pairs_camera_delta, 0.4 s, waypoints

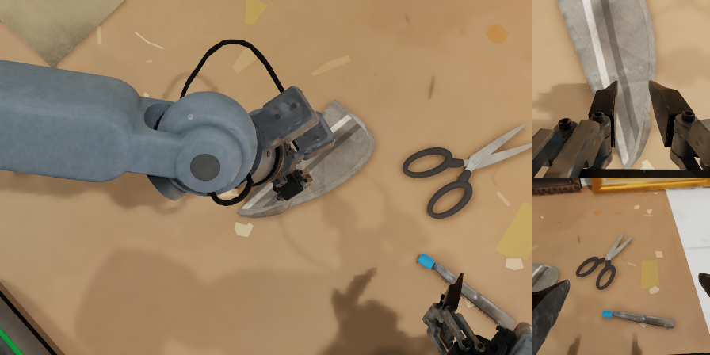R 246 122 715, 36 -55 75, 89 45 -10, 101. L 47 -10 931, 35 7 93, 49 83 -25, 26. Camera 960, 0 -28 -96

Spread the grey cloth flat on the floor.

L: position x=+20 y=+22 z=+13 rotation rx=-1.3 ry=-2.7 rz=+1.7 grip=-1
